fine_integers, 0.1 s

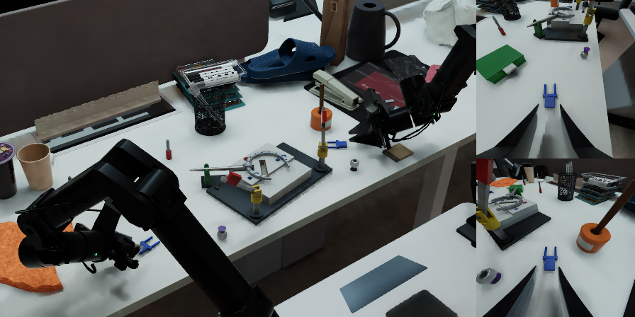R 389 -263 35, 55 72 -42, 79 -61 1, 31. L 351 370 37, 22 -79 -57, -96 -27 0, 31. Camera -506 682 918, 67 -44 -60, -56 -83 0
38854,-26280,3515,-20698,-10257,-13280,3064,35104,36976,3651,18886,-14334,9917,3110

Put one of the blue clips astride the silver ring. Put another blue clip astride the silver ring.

39137,-26057,2966,-20714,-10244,-13276,3162,35089,36939,3746,18951,-14260,9953,3168
